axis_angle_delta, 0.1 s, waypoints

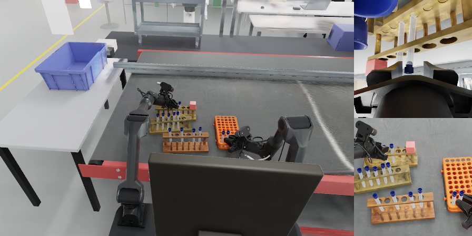R 346 -149 71, 71 62 -32, -65 76 1, 11. L 597 131 119, 62 -54 -58, 66 75 1, 36. Camera -548 135 927, 78 -2 -63, -2 -100 0

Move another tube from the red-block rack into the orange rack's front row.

right position: -0.2 0.0 0.0; rotation: -0.56 0.17 0.81 0.4; gripper: 0.0
left position: -0.1 0.0 0.0; rotation: -1.00 -0.04 -0.02 0.1; gripper: 3.6
